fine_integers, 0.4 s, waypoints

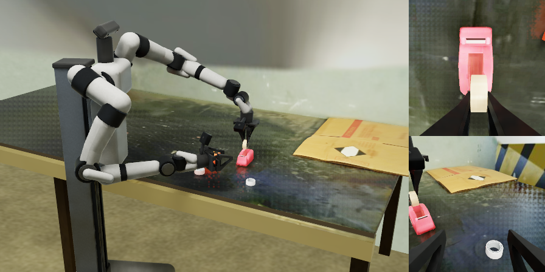R 440 11 129, 83 57 0, 57 -83 0, 63. L 509 272 100, -1 1 -100, -95 30 1, 17. Camera 552 -1685 830, -11 93 -34, 99 12 0
44003,1128,12877,-18779,-5827,-18806,6306,50943,27193,9976,18603,-25306,-223,1658

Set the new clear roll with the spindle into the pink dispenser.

44030,1116,12896,-18771,-5839,-18825,6395,51188,27107,9546,18644,-25292,-220,0
